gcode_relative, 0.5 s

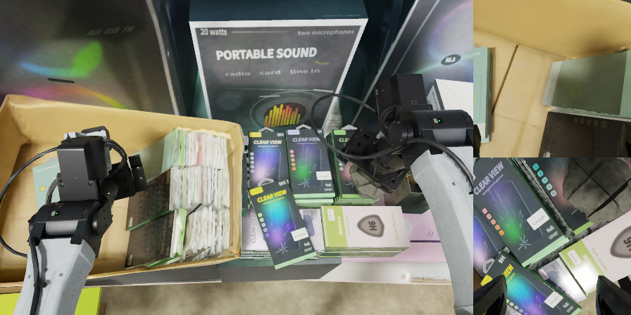R 325 -231 944, 28 2 -96, -61 -77 -19, 64. L 350 261 927, 66 17 -73, 23 -97 -3, 97. Camera 48 23 1537, 47 -3 -88, -5 -100 0

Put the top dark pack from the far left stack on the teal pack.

T1 G91 G1 X-19.5 Y-48.3 Z20.8 A-5.7 B-4.6 C9.0 S79.4
T2 G91 G1 X-11.1 Y-67.9 Z7.2 A1.0 B-2.1 C-0.5 S98.2
